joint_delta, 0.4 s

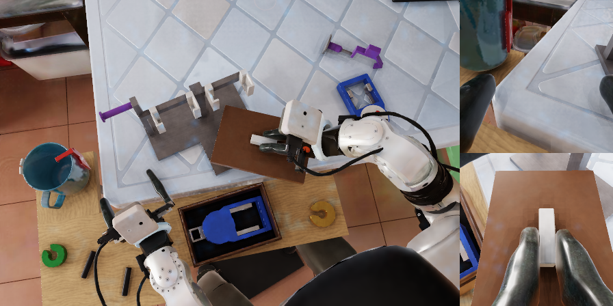R joints -10 -32 -5 -46 24 67 34, 247 -102 99, 58 58 -58, 69 -72 -3, 12. L joints 1 1 4 -16 -2 13 -4, 319 143 52, 98 -5 -19, -3 -100 7, 83. Camera 141 43 680, 21 -13 -97, -54 -84 0

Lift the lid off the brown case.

R388531448770451446447488
